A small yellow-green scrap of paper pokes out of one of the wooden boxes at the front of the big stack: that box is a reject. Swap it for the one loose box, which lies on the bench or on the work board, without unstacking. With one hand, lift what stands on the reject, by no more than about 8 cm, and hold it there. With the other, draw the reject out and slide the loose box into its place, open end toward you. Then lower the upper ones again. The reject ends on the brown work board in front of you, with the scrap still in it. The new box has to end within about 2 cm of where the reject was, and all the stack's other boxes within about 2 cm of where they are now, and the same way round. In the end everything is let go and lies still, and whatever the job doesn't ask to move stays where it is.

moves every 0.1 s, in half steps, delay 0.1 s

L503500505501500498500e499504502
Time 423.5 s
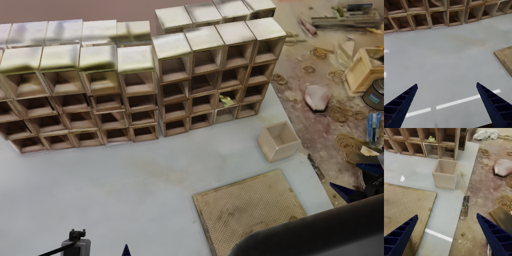C554 R606662334455558568584501554104e665578241 L459662289500558581600500500103e463581179

L509500515504498493500e498512506
L517498531510494484500e499526512
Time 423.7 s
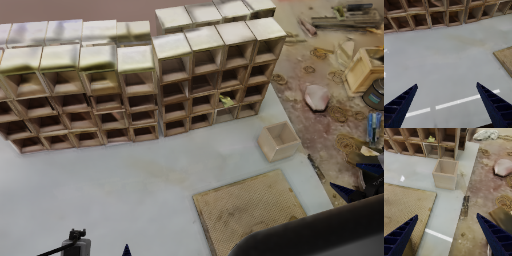C554 R606662334455558568584501554104e665578241 L460662290501557582600498500103e463582179

L525496548517490474500e499540518
L533494564521488466500e499550527
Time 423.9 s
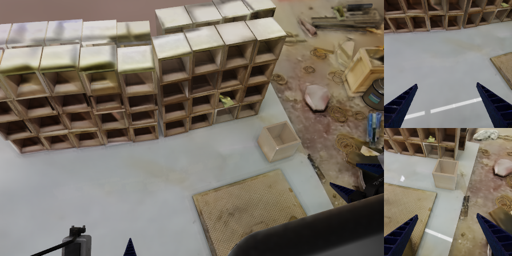C554 R606662334455558568584501554104e665578241 L463662295503552585599488504103e463586181

L539490579523486461500e499560537
L546484591524486455500e498566547
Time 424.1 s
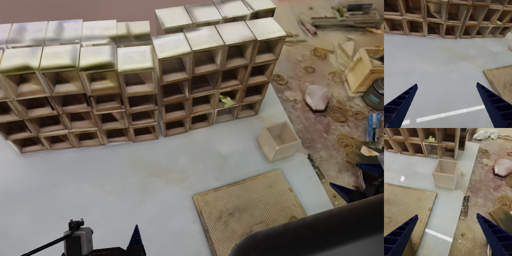C554 R606662334455558568584501554104e665578241 L467661302505545589596473507103e463592184

L554478601528488449500e495570559
L558474608529488446500e496574571
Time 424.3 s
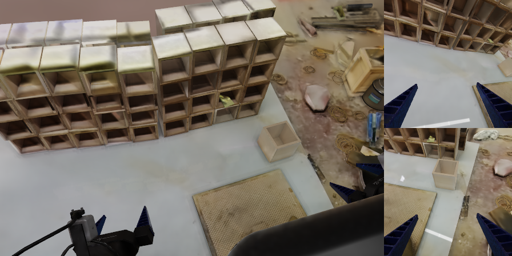C554 R606662334455558568584501554104e665578241 L472659312508534594589455509103e463599190

L563472614525488445500e499574581
L568468619524490442500e500570593
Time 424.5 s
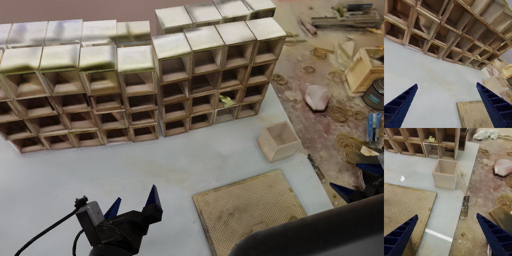C554 R606662334455558568584501554104e665578241 L478656324509523597577437508103e462606198

L574464621524492440500e501564606
L578464618520494441500e505556613
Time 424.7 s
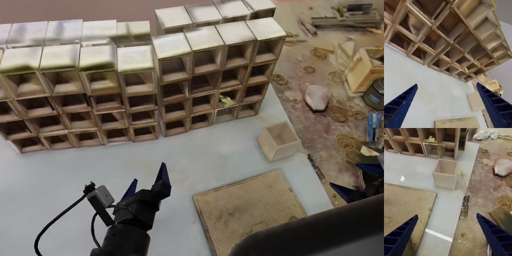C554 R606662334455558568584501554104e665578241 L485652336510512599561420504103e463613208

L583466615514498446500e508546620
L586466614511500449500e510534627
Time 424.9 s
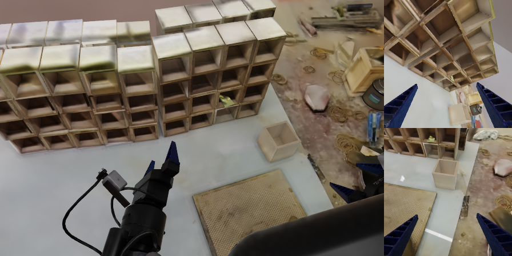C554 R606662334455558568584501554104e665578241 L493649348510505599542409500103e464617220

L589470608506500454500e513522630
L591474601502502459500e518510627
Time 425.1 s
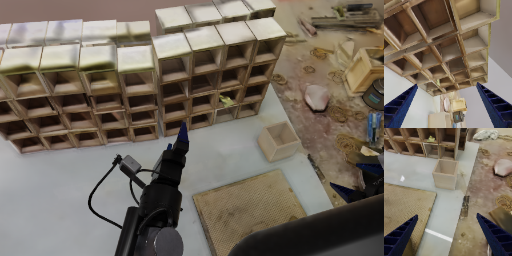C554 R606662334455558568584501554104e665578241 L502646359510501600525403499103e465620233

L591474592502504468500e523498624
L585476585500504475500e525488618
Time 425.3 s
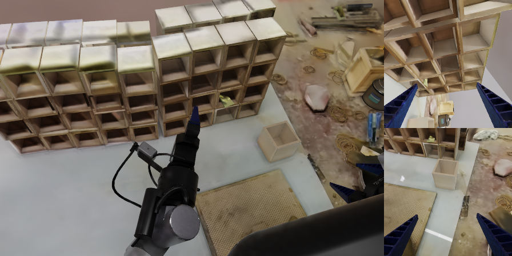C554 R606662334455558568584501554104e665578241 L511643369510499599512401498103e467620246

L580478575499502481500e527478610
L569478568497500487500e529472603
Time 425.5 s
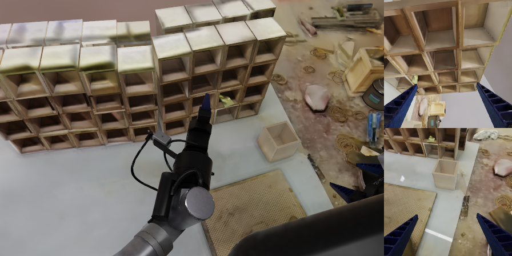C554 R606662334455558568584501554104e665578241 L519641376511499599504400499103e470618257

L561478560498500491500e530468591
L550474555e529466578
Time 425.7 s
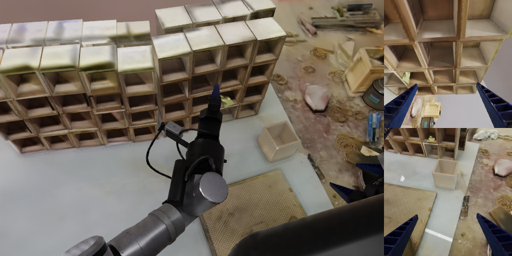C554 R606662334455558568584501554104e665578241 L525640383510500599500400500103e473615267

L540476546500500500500e526466567
L529478539e523468556
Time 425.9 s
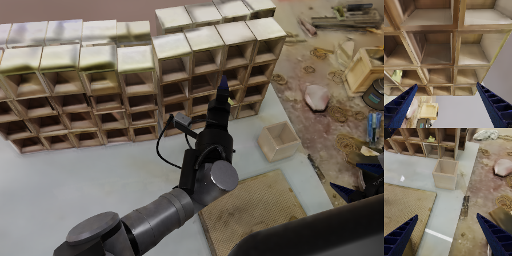C554 R606662334455558568584501554104e665578241 L529638387510501600499400501103e476612274

L521480530502498501500e520474542
L513484522e517480529
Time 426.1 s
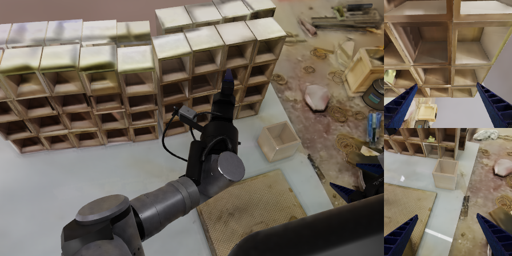C554 R606662334455558568584501554104e665578241 L531636390509500600499400500103e477609278

L509490513e510488517
L504494507e504494507
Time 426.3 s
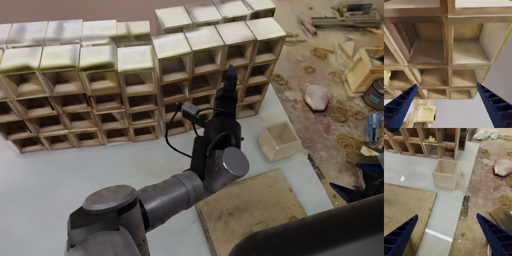C554 R606662334455558568584501554104e665578241 L532635392509500600500400500103e478608280

L501498502
hold
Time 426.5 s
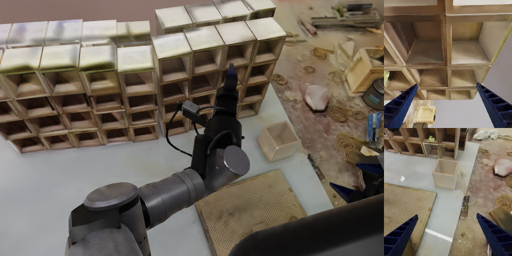C554 R606662334455558568584501554104e665578241 L532634392509500600500400500103e479608280

hold
hold
L502498509500498500460
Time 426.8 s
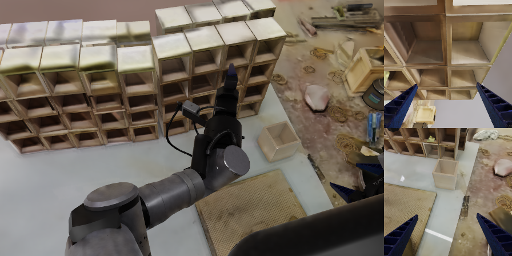C554 R606662334455558568584501554104e665578241 L532634392509500600500400500103e479608281

L502498515500498500460
L503498519500498500460
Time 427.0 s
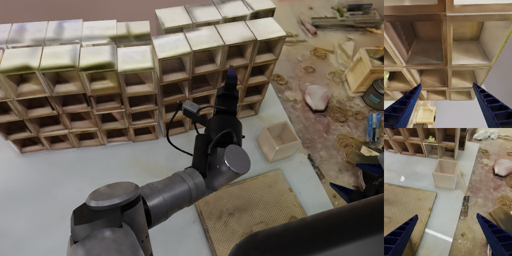C554 R606662334455558568584501554104e665578241 L532634393508500600500400500071e480608281

L501498521499500502469
L503498521500500500482
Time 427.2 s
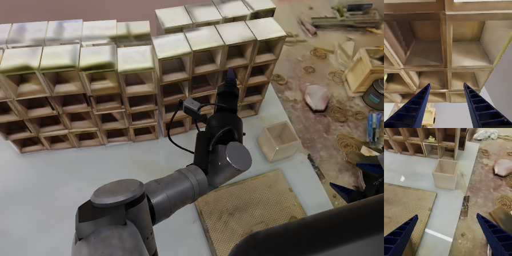C554 R606662334455558568584501554104e665578241 L533634395508500600500400500047e482607282

L499498520500500500493
L504498540
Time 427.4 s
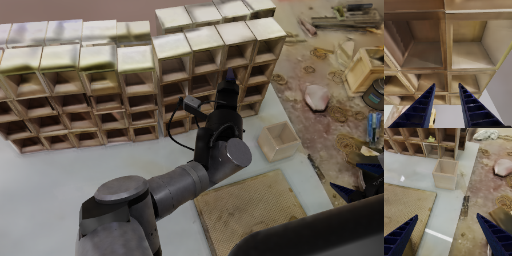C554 R606662334455558568584501554104e665578241 L533635397508501600500400501041e484606284

L503496565
L504496557
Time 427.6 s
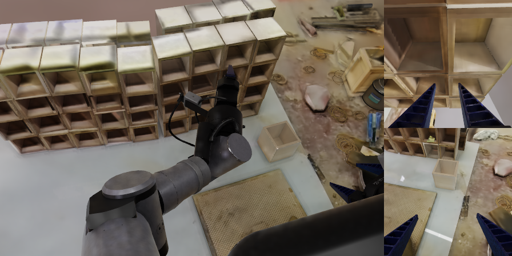C554 R606662334455558568584501554104e665578241 L534634404509500600499400501041e488605286

L495498534
L497500520
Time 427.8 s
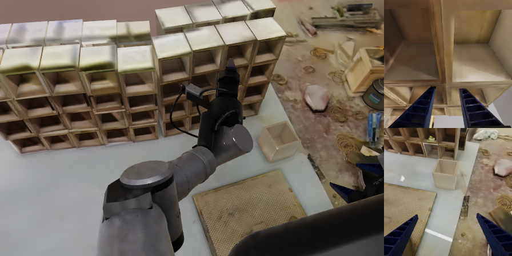C554 R606662334455558568584501554104e665578241 L534634407508500600500400500041e492603288

L499500510500500500460
L501500502500500500460
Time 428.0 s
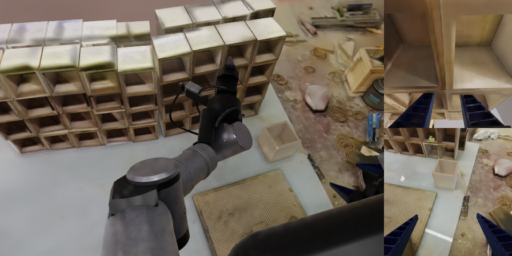C554 R606662334455558568584501554104e665578241 L534634409508500600499400500026e494602289

L500500500499500502474
L502500501500500500487
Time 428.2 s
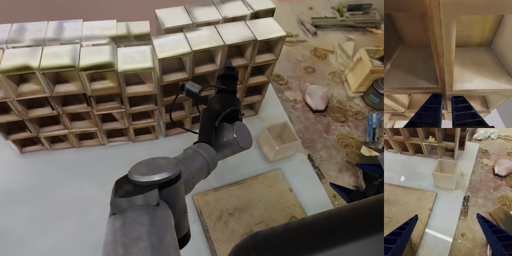C554 R606662334455558568584501554104e665578241 L533634409508500600500400500014e494602289

L500500500500500500487
L500500500502500501487
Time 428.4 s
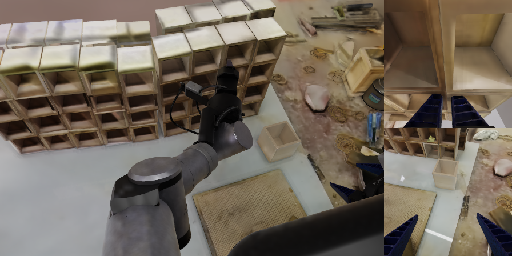C554 R606662334455558568584501554104e665578241 L533634409508500600500400500014e494602289

L500494500
L500486500
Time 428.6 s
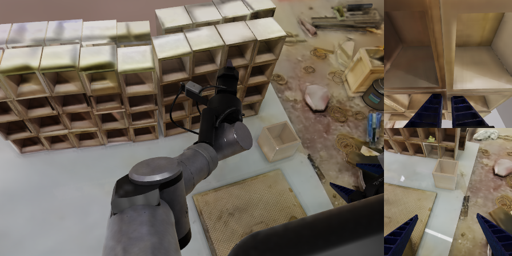C554 R606662334455558568584501554104e665578241 L534634409508500600500400500014e494602289

L500444500e454478511
L498408501e436466516
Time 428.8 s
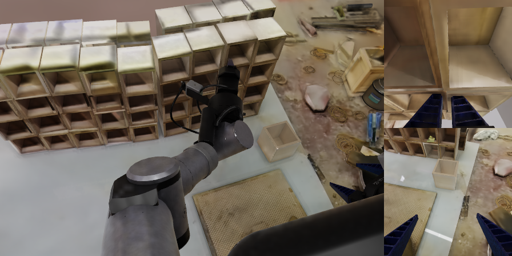C554 R606662334455558568584501554104e665578241 L533631409507501600500400501014e490601290

L508426502
L511470499
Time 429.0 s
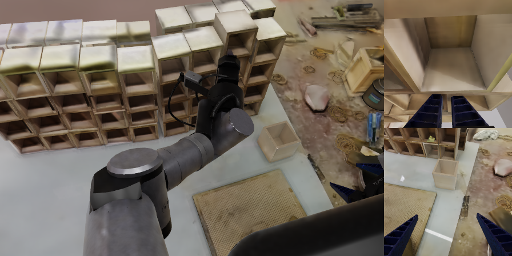C554 R606662334455558568584501554104e665578241 L534622409508500600500400500014e486598291

hold
hold
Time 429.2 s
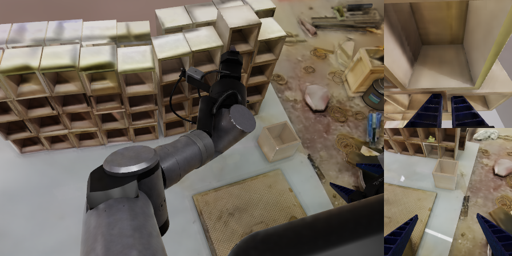C554 R606662334455558568584501554104e665578241 L534622409508500600500400500014e486598291

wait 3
R496502501499500502500e499504502
R484504504497504512500e498512506
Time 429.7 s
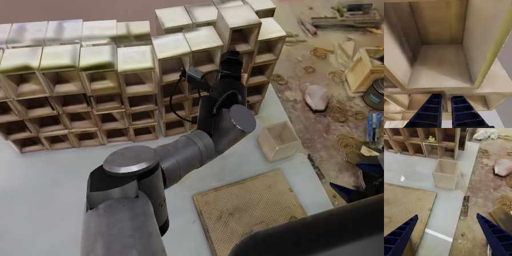C554 R606662334455558568584501554104e665578241 L534622409508500600500400500014e486598291

R466508510494508523500e496524514
R449512513491510533500e494536521
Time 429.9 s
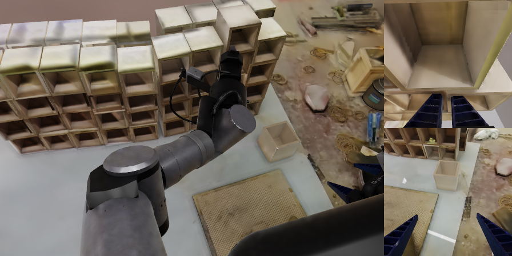C554 R603662335453556568585509552104e664580242 L534622409508500600500400500014e486598291

R433512519489512541500e492546529
R423510525487514548500e488554538
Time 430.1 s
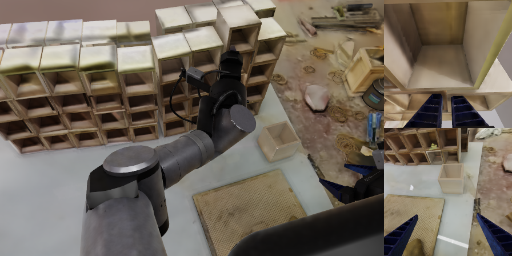C554 R596663336448551568585524547104e663585245 L534622409508500600500400500014e486598291

R411508530485514556500e485560548
R406508535482514559500e480562559
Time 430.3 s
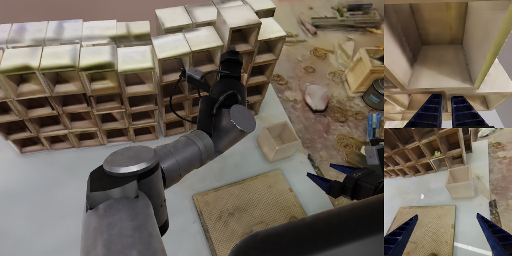C554 R587664340442544569580543541104e662591250 L534622409508500600500400500014e486598291

R402506540480514561500e474562568
R401504544476516560500e469560577
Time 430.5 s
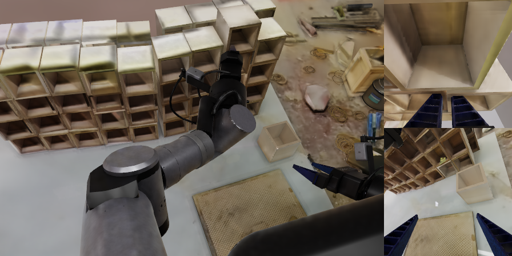C554 R578664344437535569570563532104e659597256 L534622409508500600500400500014e486598291

R402502549474514557500e463556583
R407502554476514554500e458550590
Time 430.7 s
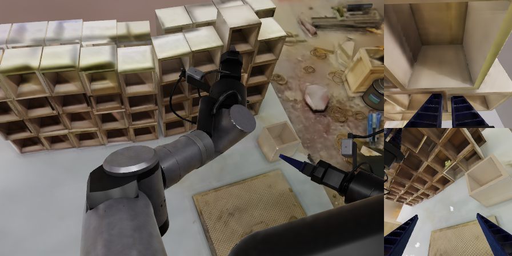C554 R568664349434527570556580521104e656603265 L534622409508500600500400500014e486598291

R414504560477514550500e452542595
R422506562478512544500e448532596
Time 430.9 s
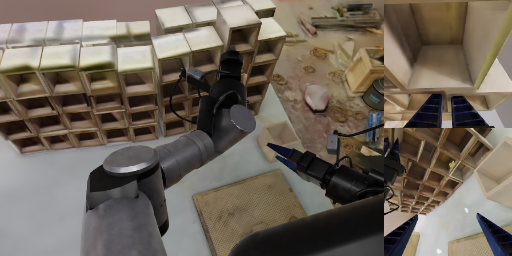C554 R559664355434521572540591510104e651607274 L534622409508500600500400500014e486598291

R433506567480512538500e446522595
R444506572482512530500e444512595
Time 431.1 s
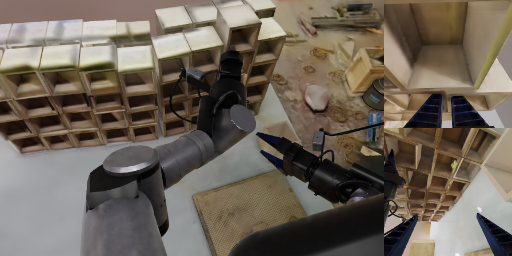C554 R552665362435517574526596501104e646610284 L534622409508500600500400500014e486598291

R455502577488512524500e443502590
R466494582491514520500e445494585
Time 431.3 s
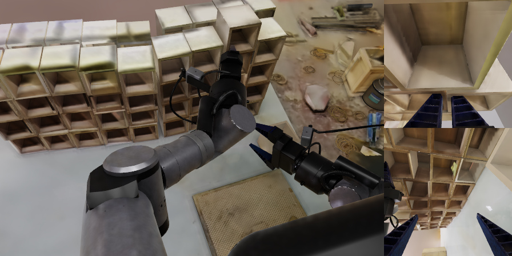C554 R548665370437515576517598494104e640610293 L534622409508500600500400500014e486598291

R476490583496514515500e447488577
R483482580499512512500e449482569
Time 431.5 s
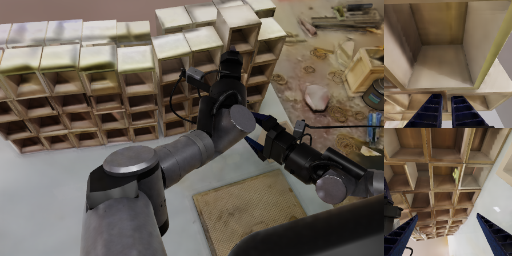C554 R545664379441513579510599491104e635609301 L534622409508500600500400500014e486598291

R490476576502512509500e456480559
R494470569504510507500e460480549
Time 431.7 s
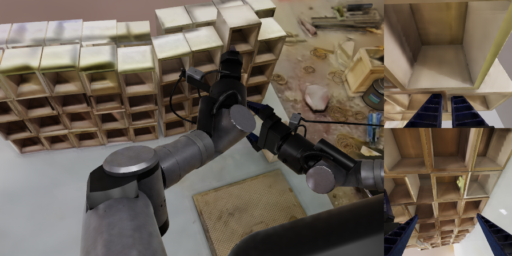C554 R545661387444511582505599491104e630607307 L534622409508500600500400500014e486598291

R497472557505508505500e467482539
R501478544505506503500e476486527
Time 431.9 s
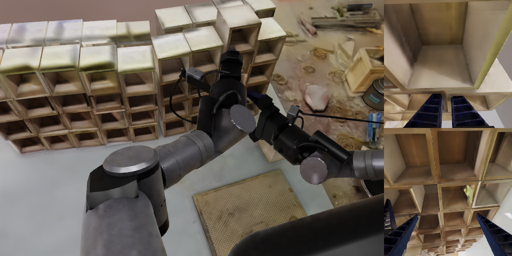C554 R545659394447508584503600492104e627605311 L534622409508500600500400500014e486598291

R498486524e484492514
R498496508e492498506
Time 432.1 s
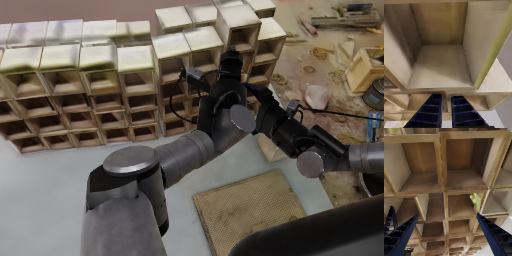C554 R545657397448507585502600493104e625604313 L534622409508500600500400500014e486598291

hold
hold
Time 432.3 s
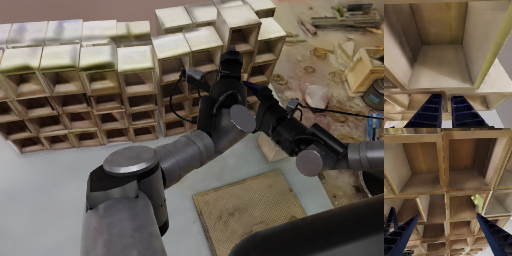C554 R544657397448507585502600493104e625604314 L534622409508500600500400500014e486598291

hold
hold
R498500508500500500460
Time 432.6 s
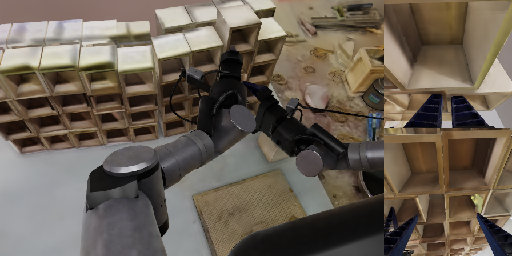C554 R544657397448507585502600493104e625604314 L534622409508500600500400500014e486598291

R494500513500500500460
R490502514501500498460
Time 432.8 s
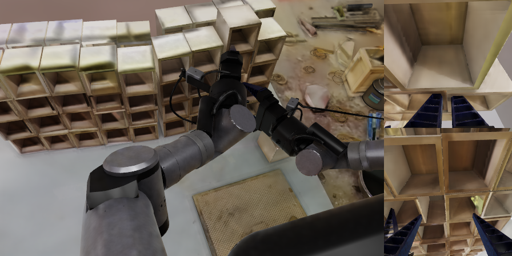C554 R544657398448507585502600493070e624604314 L534622409508500600500400500014e486598291

R491502512500500500463
R492500514500500500475
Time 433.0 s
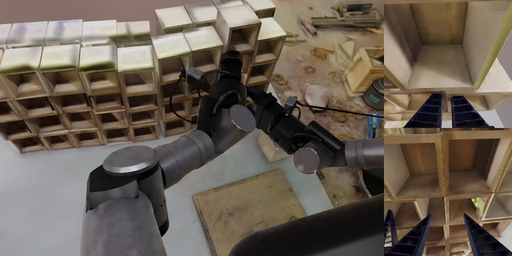C554 R543657399448507585502600493044e623604314 L534622409508500600500400500014e486598291

R492500514500500500489
R477500533
